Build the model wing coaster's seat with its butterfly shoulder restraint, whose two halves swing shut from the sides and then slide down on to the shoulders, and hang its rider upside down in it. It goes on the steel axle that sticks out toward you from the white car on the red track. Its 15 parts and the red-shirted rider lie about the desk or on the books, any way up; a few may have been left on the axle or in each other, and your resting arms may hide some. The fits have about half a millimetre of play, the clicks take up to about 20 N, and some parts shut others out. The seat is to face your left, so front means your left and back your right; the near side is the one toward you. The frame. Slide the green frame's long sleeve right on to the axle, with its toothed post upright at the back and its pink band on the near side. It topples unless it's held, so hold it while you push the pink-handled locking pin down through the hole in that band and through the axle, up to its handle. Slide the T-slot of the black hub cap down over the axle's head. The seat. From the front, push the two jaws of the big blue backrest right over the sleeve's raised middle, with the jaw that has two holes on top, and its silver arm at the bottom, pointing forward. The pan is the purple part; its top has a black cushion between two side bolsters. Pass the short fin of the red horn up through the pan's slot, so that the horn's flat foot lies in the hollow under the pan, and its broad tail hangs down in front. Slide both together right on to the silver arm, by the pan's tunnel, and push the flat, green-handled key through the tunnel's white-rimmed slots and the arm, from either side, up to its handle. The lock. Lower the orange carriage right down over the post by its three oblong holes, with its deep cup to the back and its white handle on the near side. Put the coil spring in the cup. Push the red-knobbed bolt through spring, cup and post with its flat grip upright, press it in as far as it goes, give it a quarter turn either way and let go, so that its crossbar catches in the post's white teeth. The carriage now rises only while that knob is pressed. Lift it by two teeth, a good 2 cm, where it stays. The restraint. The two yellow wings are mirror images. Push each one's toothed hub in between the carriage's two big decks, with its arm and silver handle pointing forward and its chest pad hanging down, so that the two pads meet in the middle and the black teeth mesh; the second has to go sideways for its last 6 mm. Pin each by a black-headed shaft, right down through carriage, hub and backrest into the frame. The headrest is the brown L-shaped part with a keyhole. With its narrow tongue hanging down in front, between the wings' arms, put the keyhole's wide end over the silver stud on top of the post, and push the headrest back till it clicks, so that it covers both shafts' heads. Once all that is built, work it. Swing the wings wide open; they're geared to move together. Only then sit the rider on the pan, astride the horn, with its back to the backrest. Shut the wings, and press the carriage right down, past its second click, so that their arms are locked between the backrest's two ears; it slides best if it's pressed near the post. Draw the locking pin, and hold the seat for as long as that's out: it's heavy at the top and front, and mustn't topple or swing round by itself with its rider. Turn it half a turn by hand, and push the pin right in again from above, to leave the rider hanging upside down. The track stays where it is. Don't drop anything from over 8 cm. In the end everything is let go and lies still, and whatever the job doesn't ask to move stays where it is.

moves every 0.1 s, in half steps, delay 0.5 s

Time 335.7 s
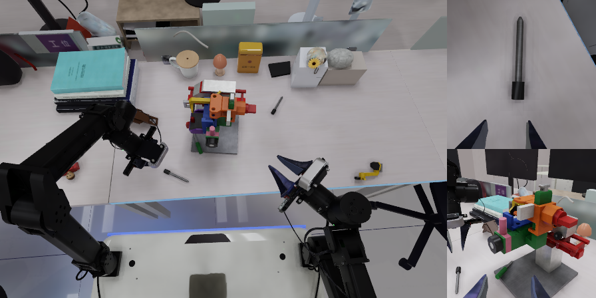C567 R534640294426499567567502574034 L450687308544588482458502409030

L496504496
L498502496
hold
hold
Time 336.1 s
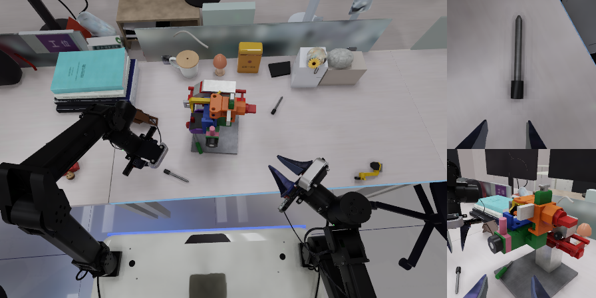C567 R534640294426499567567502574034 L449687308544588482458502409030

hold
hold
L510522495
L518540491500500498500
